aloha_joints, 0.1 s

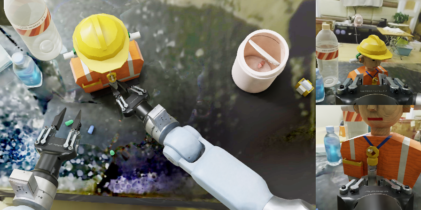R joints -40 74 -17 76 27 -7 7, 617 58 65, 80 50 -33, 53 -85 -1, 20. L joints 48 -16 14 -130 -72 0 -26, 483 158 273, 85 -39 -34, -38 -92 12, 36. Camera 160 19 1231, 30 -6 -95, -19 -98 0
[0.844, -0.271, 0.241, -2.266, -1.248, 0.006, -0.460, 0.35, -0.700, 1.291, -0.295, 1.321, 0.477, -0.121, 0.124, 0.19]

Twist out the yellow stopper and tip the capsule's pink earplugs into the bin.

[0.946, -0.171, 0.251, -2.218, -1.228, -0.129, -0.305, 0.35, -0.700, 1.291, -0.295, 1.321, 0.477, -0.121, 0.124, 0.00]
